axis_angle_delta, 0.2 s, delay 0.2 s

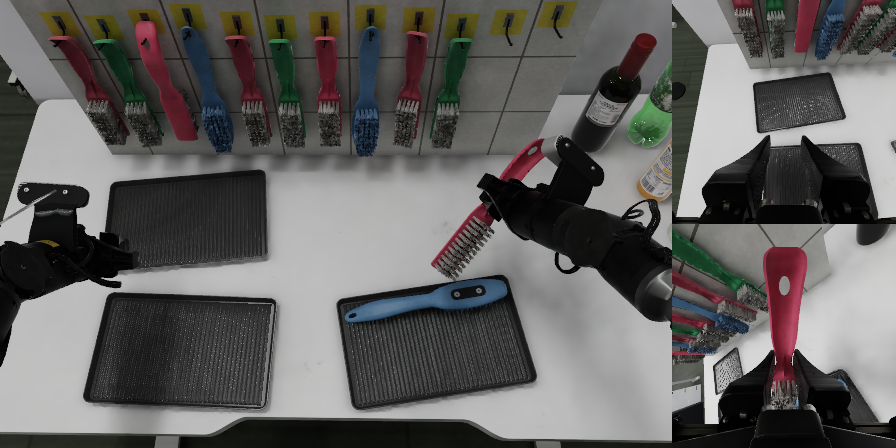R 387 -185 167, 64 30 -71, -28 -77 -57, 23. L 310 336 169, 56 -4 -83, -7 -100 1, 38. Camera -6 -2 853, 46 4 -89, 3 -100 -3

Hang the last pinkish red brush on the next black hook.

right position: 3.9 -0.9 2.6; rotation: -0.61 -0.77 0.19 22.5; gripper: 0.0
left position: 0.0 0.0 0.0; rotation: 0.74 -0.43 0.52 0.1; gripper: 3.8
